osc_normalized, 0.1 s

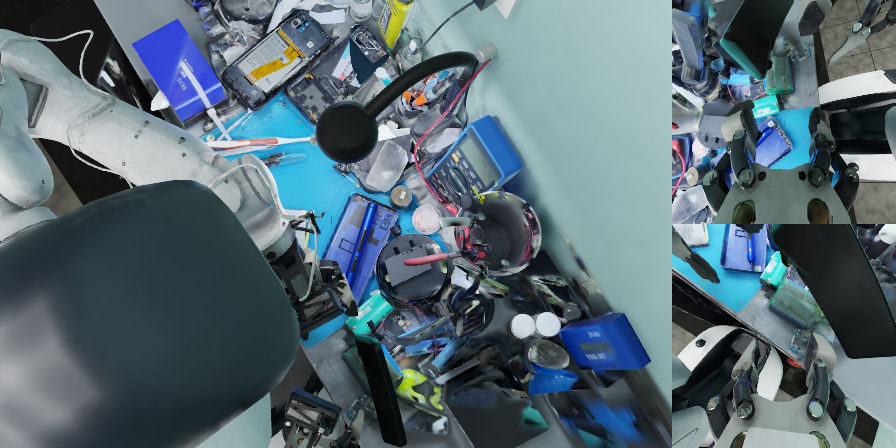R 150 -156 37, 71 35 -61, 52 -85 12, 65. L 213 -45 63, 5 -79 -60, -97 9 -20, 70. Camera 190 -96 1269, 9 13 -99, 82 -58 0

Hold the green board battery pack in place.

[0.000, 0.000, 0.000, 0.000, 0.000, 0.000, -0.10, 0.002, 0.013, 0.002, 0.004, -0.002, 0.006, -0.15]
